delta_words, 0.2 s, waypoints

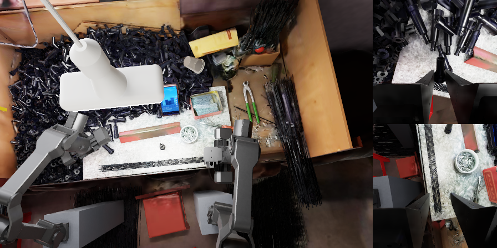R 105 876 97, -32 94 7, 2 -6 100, 34. L -360 931 133, 14 99 3, 86 -14 50, 14. Camera 1006, 0 97 24, 100 0 0

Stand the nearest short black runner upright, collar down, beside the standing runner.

R right 0 tipaway 0 open 1 L right 38 up 5 away 2 tipaway 14 cw 14 tipleft 2 close 6
